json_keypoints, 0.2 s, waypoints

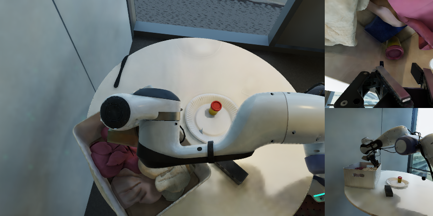R 729 -117 128, -5 -47 -88, 99 -12 1, 55. Camera 629 255 865, 4 -46 -88, -100 -8 0
{"arm": {"points": [734.3, -60.0, 233.4, 691.3, -112.1, 127.3, 766.2, -121.2, 128.2]}}

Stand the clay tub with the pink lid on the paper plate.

{"arm": {"points": [738.5, -72.5, 192.5, 694.7, -125.3, 87.1, 769.8, -132.5, 86.5]}}
